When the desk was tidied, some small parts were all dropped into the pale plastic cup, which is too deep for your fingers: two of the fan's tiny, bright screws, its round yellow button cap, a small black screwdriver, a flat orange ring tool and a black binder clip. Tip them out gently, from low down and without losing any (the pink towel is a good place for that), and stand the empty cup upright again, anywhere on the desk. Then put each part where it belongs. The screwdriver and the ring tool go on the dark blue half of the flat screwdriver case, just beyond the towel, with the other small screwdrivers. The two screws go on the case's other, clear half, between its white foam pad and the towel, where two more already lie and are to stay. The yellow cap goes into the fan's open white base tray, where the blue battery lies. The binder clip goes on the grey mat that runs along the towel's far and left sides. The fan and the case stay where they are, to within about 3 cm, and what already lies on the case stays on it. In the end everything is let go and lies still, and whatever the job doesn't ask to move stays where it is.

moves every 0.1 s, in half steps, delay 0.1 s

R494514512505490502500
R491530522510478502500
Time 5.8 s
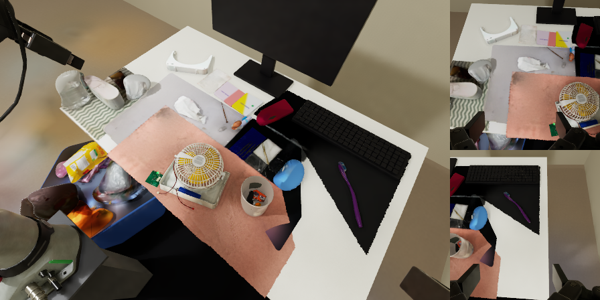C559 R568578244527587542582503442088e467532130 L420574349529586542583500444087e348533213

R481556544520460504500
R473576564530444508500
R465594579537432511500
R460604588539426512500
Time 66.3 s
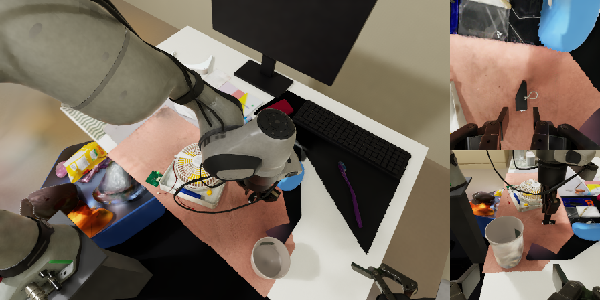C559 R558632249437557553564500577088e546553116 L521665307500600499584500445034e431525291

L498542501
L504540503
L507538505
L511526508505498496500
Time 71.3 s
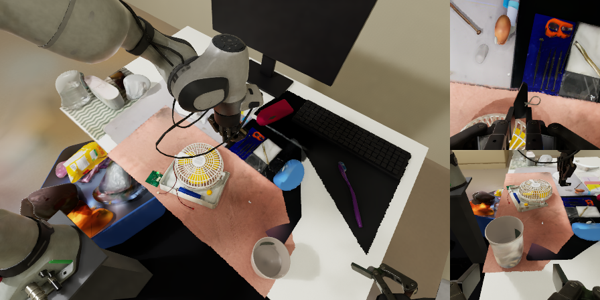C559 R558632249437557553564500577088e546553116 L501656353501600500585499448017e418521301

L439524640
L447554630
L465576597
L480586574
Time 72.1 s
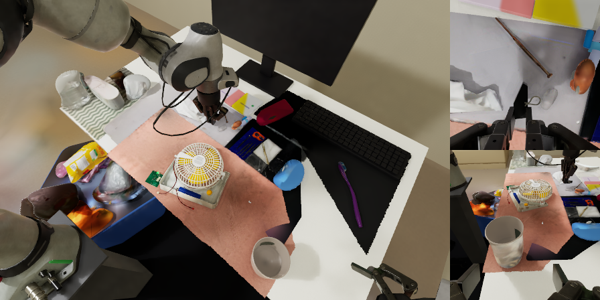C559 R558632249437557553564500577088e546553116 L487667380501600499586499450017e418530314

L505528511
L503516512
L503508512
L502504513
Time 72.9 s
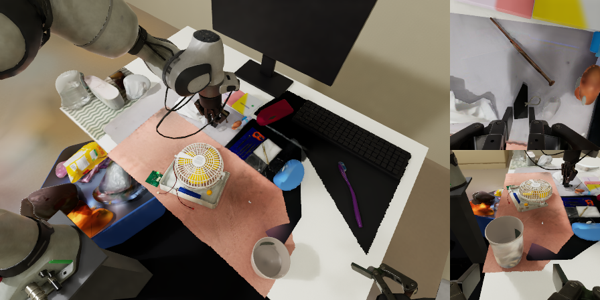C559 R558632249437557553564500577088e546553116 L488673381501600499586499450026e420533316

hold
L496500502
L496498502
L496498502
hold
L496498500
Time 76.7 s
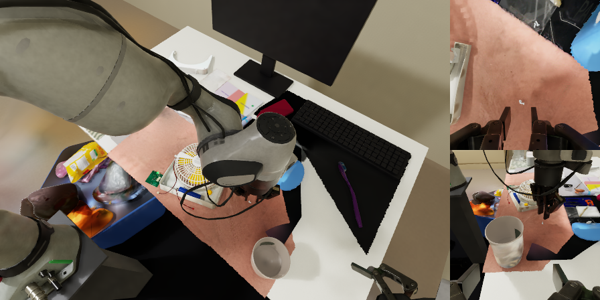C559 R558632249437557553564500577088e546553116 L520664304500600500599500488029e431524286

hold
hold
L498520501500506500494
L498538501500510500494
L498550501500510500491
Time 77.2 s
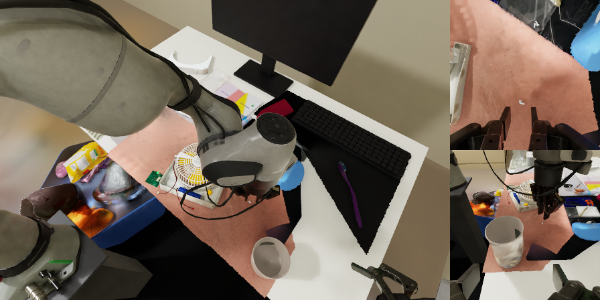C559 R558632249437557553564500577088e546553116 L520665304500600500599500488026e431524286

L498556501498512501500
L500554500498510501500
L501548502497508499500
L504530503499506498500
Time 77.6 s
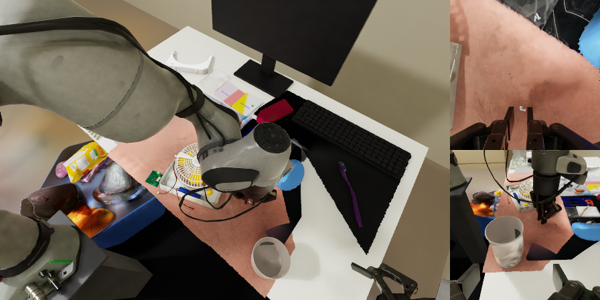C559 R558632249437557553564500577088e546553116 L520672304499600500599501485019e434527287

L506518504
L506508504
L504508503
L504508503
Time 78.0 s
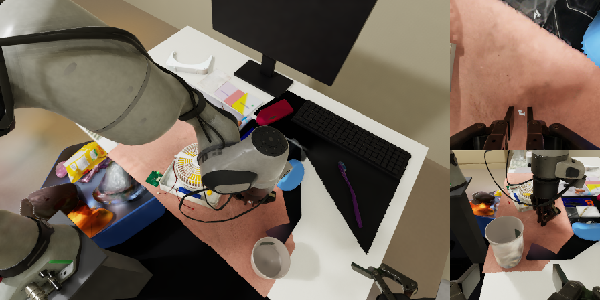C559 R558632249437557553564500577088e546553116 L520674304500600500599500485019e435528288

L504508503
L504508503498504501480
L504508503498504501480
L503508501498502501481
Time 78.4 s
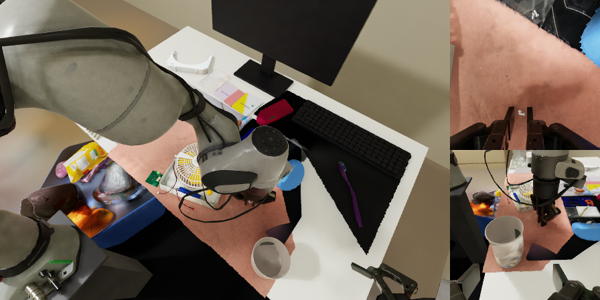C559 R558632249437557553564500577088e546553116 L520674304500600500599500483012e435528288

L500508500498500501494
L497508499499500503494
L497508499499498503494
L497486499
L497462499
L497442499
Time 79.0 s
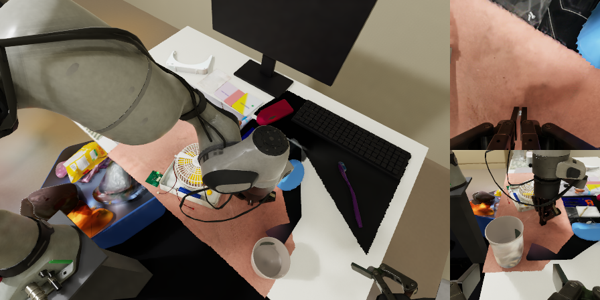C559 R558632249437557553564500577088e546553116 L521674305501600500598500482006e435528288

L497424499
L494428496
L488436493
L484448490
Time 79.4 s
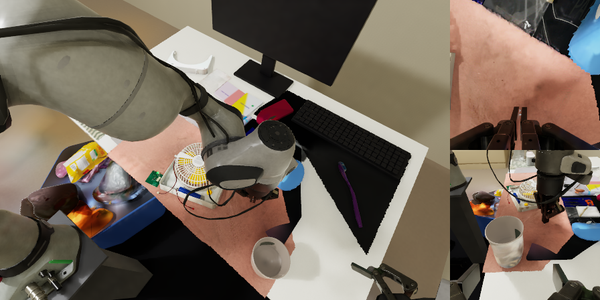C559 R558632249437557553564500577088e546553116 L522670306500600501598500482006e435527288

L482460486
L482464486
L482466486
L484466485
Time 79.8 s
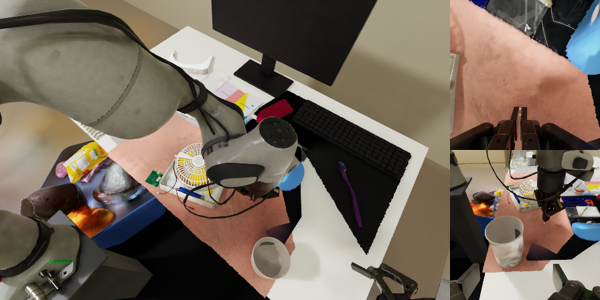C559 R558632249437557553564500577088e546553116 L522668306499600501598501482006e434526287

L486472489
L488482494
L492492497
hold
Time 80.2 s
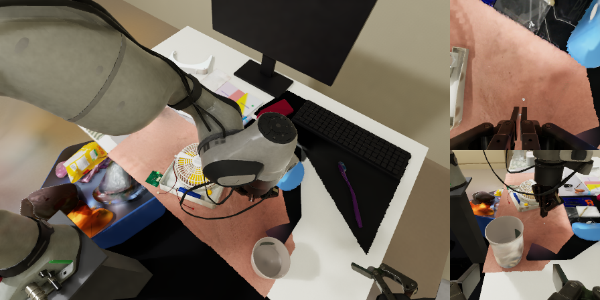C559 R558632249437557553564500577088e546553116 L520664304499600500598501483006e431524286

L503506501
L506508499
L509506500
L509506500
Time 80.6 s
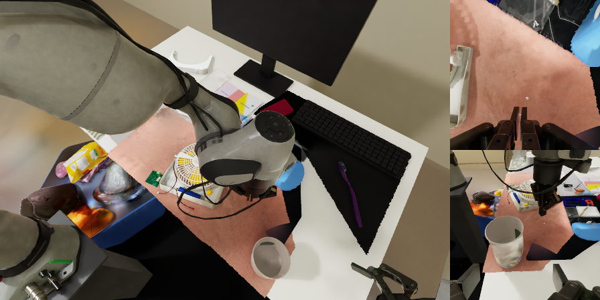C559 R558632249437557553564500577088e546553116 L519663304499600500599501483006e430523286

L509506500
L510506502
L510506502
L510506502
L512508530499512498494
L514508557499524498494
L516508608499542498494
L519508644500556500494
L520508666500564500494
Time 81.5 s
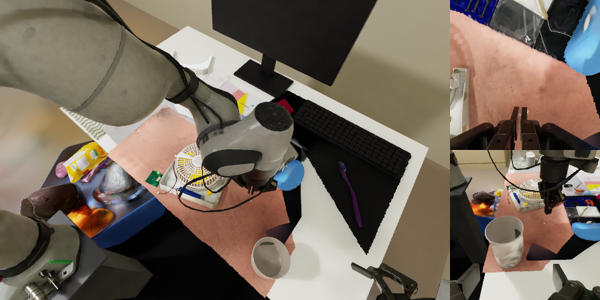C559 R558632249437557553564500577088e546553116 L520664310500600500596500473006e431524288

L521508672501568502494
L520516643502558504494
L517522614504548505494
L515538568504532505494
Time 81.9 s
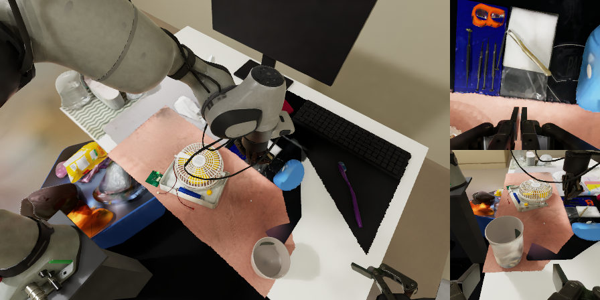C559 R558632249437557553564500577088e546553116 L522665337502600498581497442006e431530300

L511550532504520505494
L506550513505510506494
L503546507504506505494
L504528509506506504494
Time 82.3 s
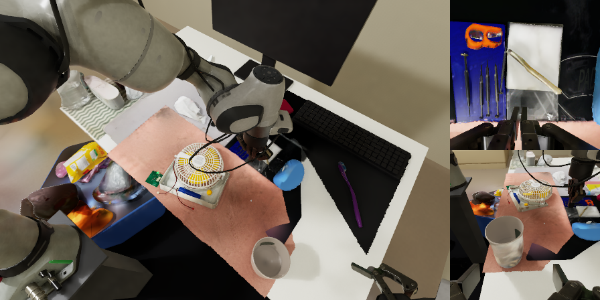C559 R558632249437557553564500577088e546553116 L523671342501600497576497435006e434536305

L504512513508504503494
L504502513508504503494
L502502513508504503494
L501504511508504503514
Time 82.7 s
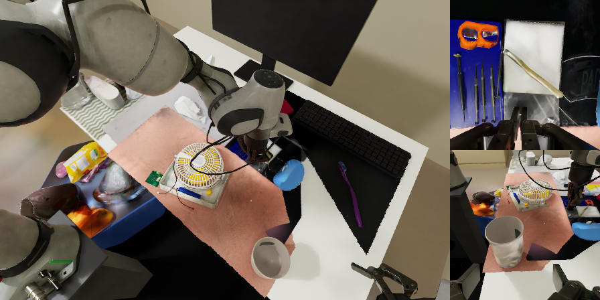C559 R558632249437557553564500577088e546553116 L524673342501600496575497434006e435538305

L501504511508504503508
L500504509507502501508
L501502506
L500502504
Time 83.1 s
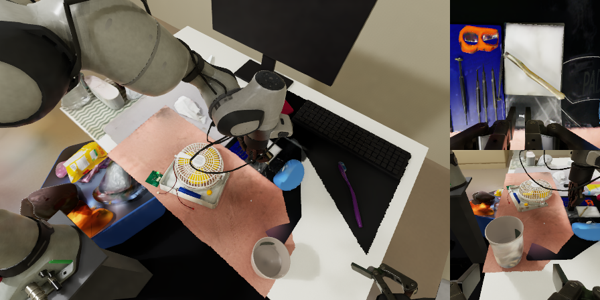C559 R558632249437557553564500577088e546553116 L524674343500600499574499432014e435538305

hold
hold
hold
hold
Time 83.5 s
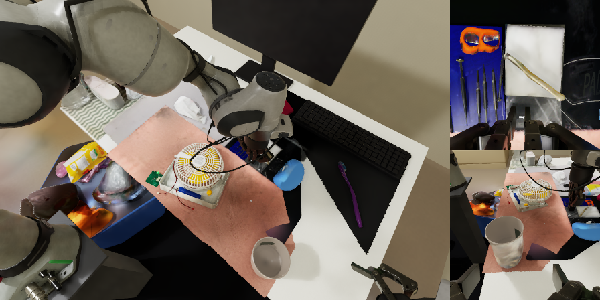C559 R558632249437557553564500577088e546553116 L524674343500600500574500433014e435538305

L498478501
L498454501
L495442471
L491434440
L481440387499500503508
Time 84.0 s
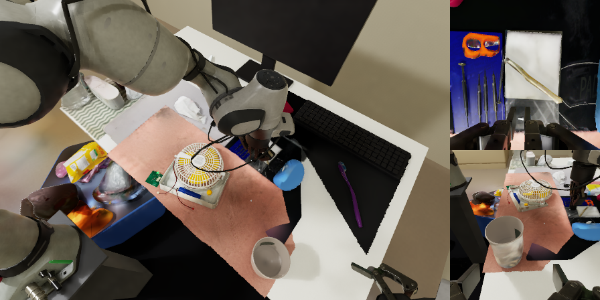C559 R558632249437557553564500577088e546553116 L526672343502600501574499433014e435537304

L469452344498498505508
L460464324498498505513
L457470323497498504506
L457472356498498501508
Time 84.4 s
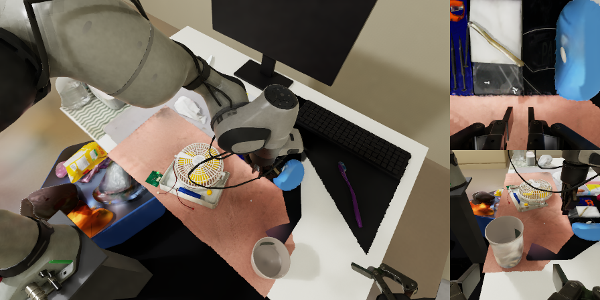C559 R558632249437557553564500577088e546553116 L527668323500600500575500434024e435532297

L460474389
L463474438
L468474471
L473476491
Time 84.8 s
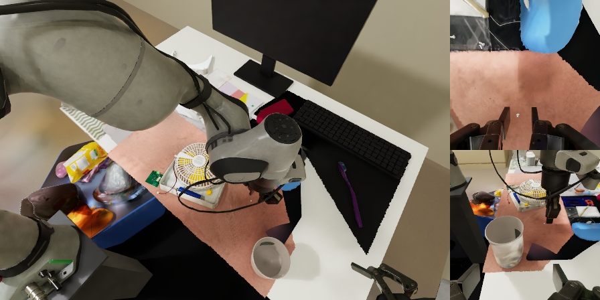C559 R558632249437557553564500577088e546553116 L525668307500600500575500434030e434527291

L476476496
L480478496
L486484494
L491490491
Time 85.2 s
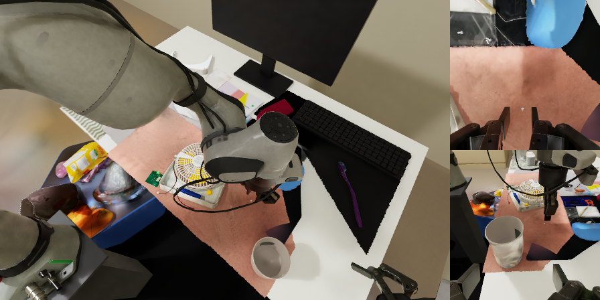C559 R558632249437557553564500577088e546553116 L522665307500600501575501434030e432525290

L497498490
L503502492
L507506497
L506506499
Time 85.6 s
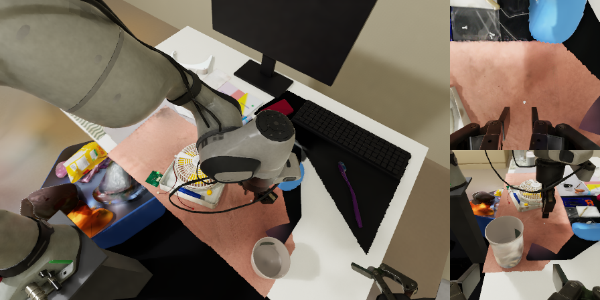C559 R558632249437557553564500577088e546553116 L521664306500600500576500435030e430524289

L507506501
L507506501
L505506502
L505506502
L505506502
L507506501
L507506501
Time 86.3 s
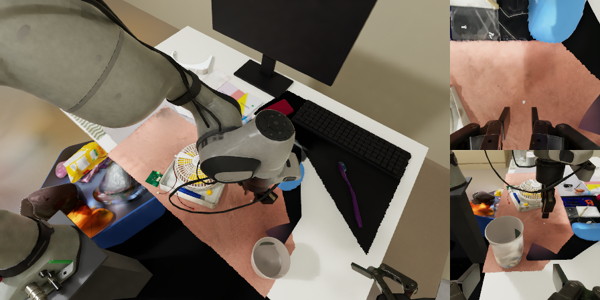C559 R558632249437557553564500577088e546553116 L521664306500600500576500435030e430524289

L507504501
L505502502
L504500500
hold
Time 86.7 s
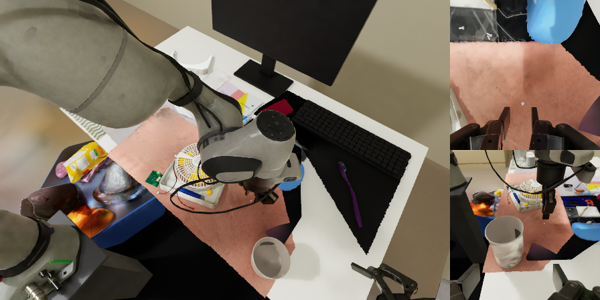C559 R558632249437557553564500577088e546553116 L521665306500600500575500434030e430524289

hold
hold
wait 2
L497518499501500502491
L499538498501500502491
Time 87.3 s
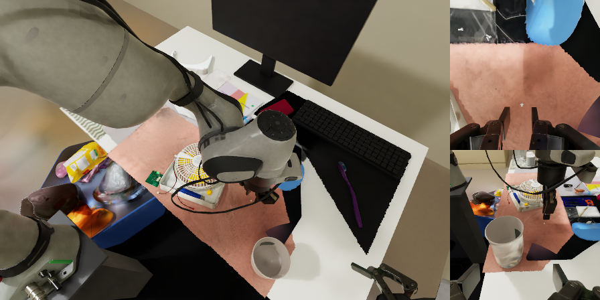C559 R558632249437557553564500577088e546553116 L522665306500600499575499434030e431525290

L499550498501500502488
L503554501
L504552505
L506546508
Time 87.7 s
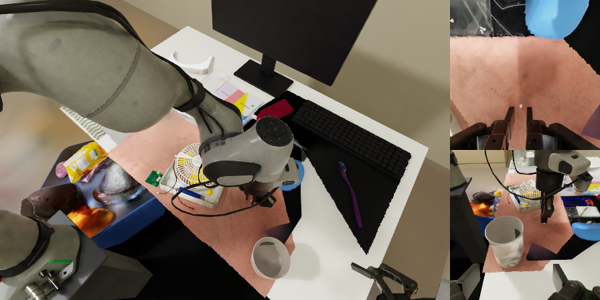C559 R558632249437557553564500577088e546553116 L521670305499600498576499435018e433527291

L507530510
L505516511506502499500
L504510509506502499500
L503510510506502499500
